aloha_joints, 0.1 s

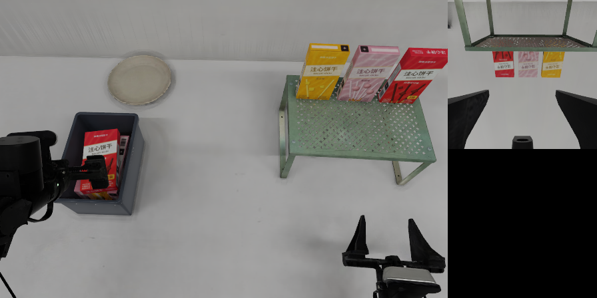R joints 1 1 0 10 4 -1, 248 -310 165, 99 -4 10, 4 100 0, 88. L joints -1 65 68 -48 -1 -7, 327 297 215, 68 1 -74, -8 99 -6, 88. Camera 62 -6 784, 48 3 -88, 4 -100 -1
[-0.020, 1.141, 1.195, -0.842, -0.012, -0.117, 1.00, 0.018, 0.023, 0.000, 0.167, 0.064, -0.018, 1.00]

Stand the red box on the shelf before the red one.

[0.000, 1.463, 1.534, -1.140, 0.000, -0.132, 1.00, 0.018, 0.023, 0.000, 0.167, 0.064, -0.018, 1.00]
